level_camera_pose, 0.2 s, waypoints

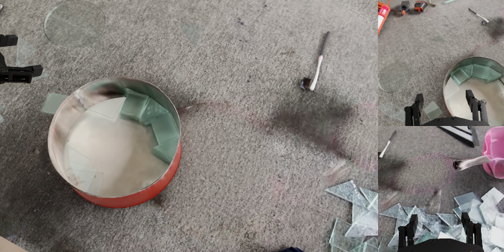R 452 679 148, 17 56 81, 98 2 -21, 72. L -274 558 395, 62 57 54, 66 0 -75, 72. Camera 826, 0 90 43, 100 0 0
R613670287517556581598502479072 L431639349562557554566500425072

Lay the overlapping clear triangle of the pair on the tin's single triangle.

L431640349561558554566501425072
